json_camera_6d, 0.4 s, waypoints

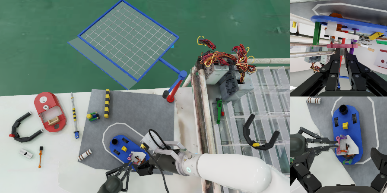R -15 233 698, -55 18 82, 61 -59 53, 100. L -62 296 781, 57 -57 59, -82 -48 32, 8. Camera 918, 4 -34 -94
{"right": {"position": [-0.015, 0.233, 0.698], "rotation": [-0.574, -0.791, -0.214, 0.609, -0.587, 0.534], "gripper": 0.100}, "left": {"position": [-0.062, 0.296, 0.781], "rotation": [-0.103, 0.662, 0.743, -0.816, -0.483, 0.317], "gripper": 0.008}}

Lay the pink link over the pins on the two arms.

{"right": {"position": [-0.015, 0.234, 0.699], "rotation": [-0.574, -0.790, -0.215, 0.609, -0.587, 0.534], "gripper": 0.100}, "left": {"position": [-0.065, 0.294, 0.782], "rotation": [-0.097, 0.656, 0.749, -0.809, -0.490, 0.324], "gripper": 0.000}}
